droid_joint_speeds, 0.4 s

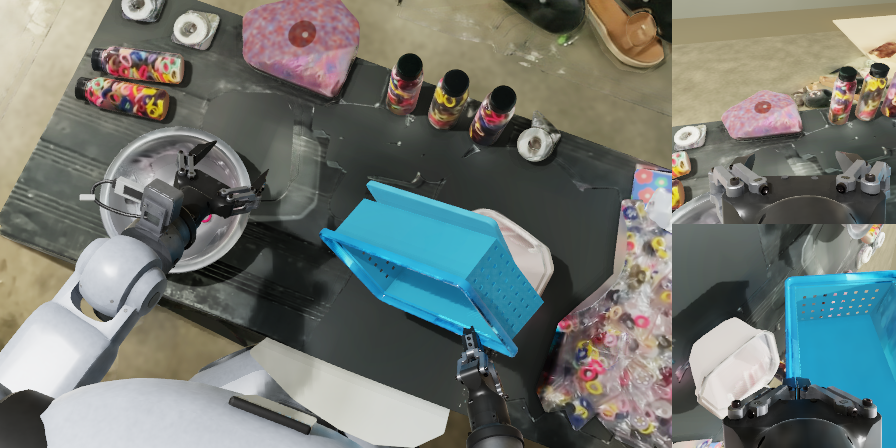R joints -112 57 23 121 -101 3 -9, 291 -177 237, 77 34 -54, 25 61 75, 2. L joints 92 -72 -26 -115 -15 29 -5, 408 213 227, 79 -13 -60, -15 -99 1, 90. Camera 145 -35 1260, 21 8 -98, 35 -94 0

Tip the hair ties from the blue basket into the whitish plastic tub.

[0.25, 0.14, -0.18, 0.15, 0.74, 0.32, -0.95, 1.00, 0.00, 0.00, 0.00, 0.00, 0.00, 0.00, 0.00, 0.00]
